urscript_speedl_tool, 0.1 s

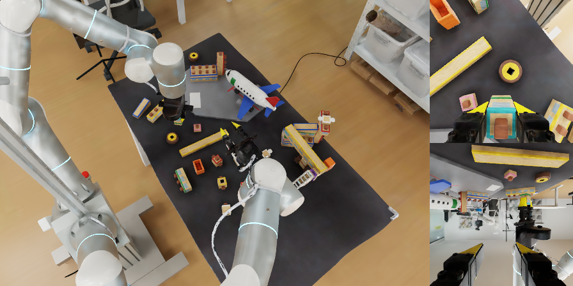R 50 1064 682, -56 0 83, -83 0 -56, 45. L -152 1169 797, 0 100 0, -98 0 18, 31. Camera 1260, 0 87 50, 100 0 0

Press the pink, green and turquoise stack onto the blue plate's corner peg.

speedl(in_tool([0.000, 0.000, 0.000, 0.00, 0.00, 0.00]), a=5) # right
rq_move(116) # right
speedl(in_tool([-0.073, -0.220, 0.002, -0.01, 0.02, -0.99]), a=5) # left
rq_move(254) # left
